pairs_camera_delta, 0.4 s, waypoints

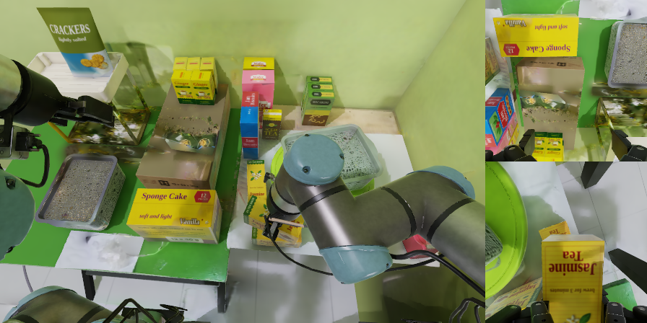R 75 141 612, -8 48 88, -43 78 -46, 50. L -292 -77 478, 6 9 99, -100 -2 6, 87. Camera 771, -4 -53 -85

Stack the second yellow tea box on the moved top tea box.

R: position x=+9 y=+17 z=+14 rotation rx=-0.7 ry=-4.7 rz=-7.5 grip=-1
